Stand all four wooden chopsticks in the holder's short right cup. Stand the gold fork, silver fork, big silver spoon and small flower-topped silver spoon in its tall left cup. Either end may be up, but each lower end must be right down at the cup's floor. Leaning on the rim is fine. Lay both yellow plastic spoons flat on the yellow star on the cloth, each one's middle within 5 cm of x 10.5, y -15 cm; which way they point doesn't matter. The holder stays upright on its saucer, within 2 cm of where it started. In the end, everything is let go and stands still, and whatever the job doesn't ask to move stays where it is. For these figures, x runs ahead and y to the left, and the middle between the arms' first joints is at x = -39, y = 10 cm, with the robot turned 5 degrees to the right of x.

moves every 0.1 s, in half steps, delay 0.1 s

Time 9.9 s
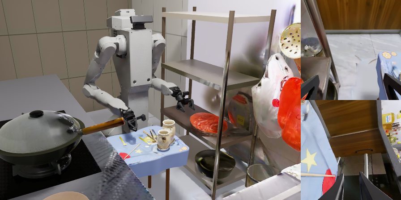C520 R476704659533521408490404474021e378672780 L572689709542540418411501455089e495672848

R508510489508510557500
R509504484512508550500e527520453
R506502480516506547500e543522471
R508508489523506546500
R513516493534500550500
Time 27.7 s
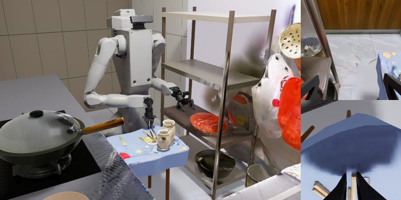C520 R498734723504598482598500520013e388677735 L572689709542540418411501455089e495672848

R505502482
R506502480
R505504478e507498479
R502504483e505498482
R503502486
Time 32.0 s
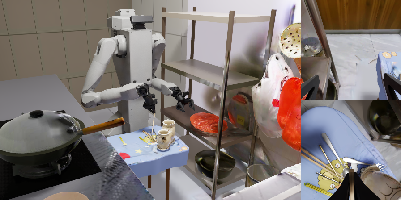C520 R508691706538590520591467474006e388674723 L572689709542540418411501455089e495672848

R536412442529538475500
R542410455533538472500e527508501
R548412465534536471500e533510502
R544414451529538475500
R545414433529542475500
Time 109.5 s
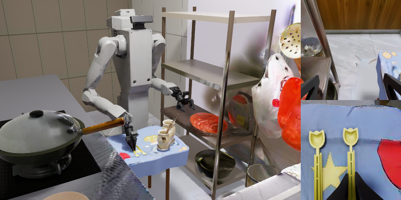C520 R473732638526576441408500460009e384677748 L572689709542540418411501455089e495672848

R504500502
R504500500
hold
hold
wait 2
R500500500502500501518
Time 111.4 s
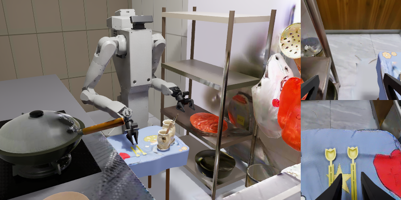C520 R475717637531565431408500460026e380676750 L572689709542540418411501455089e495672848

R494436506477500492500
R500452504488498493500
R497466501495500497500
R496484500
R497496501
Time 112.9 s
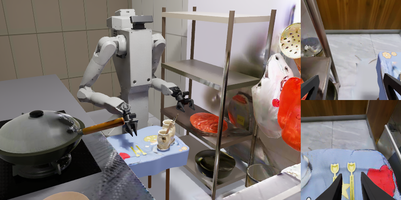C520 R474703638534553422409500460026e374673752 L572689709542540418411501455089e495672848

hold
hold
hold
hold
hold
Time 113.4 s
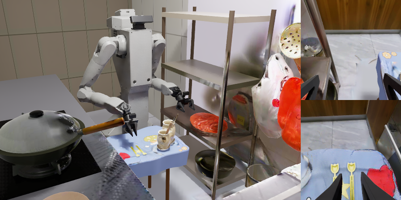C520 R474703638534553422409500460026e374673752 L572689709542540418411501455089e495672848

done
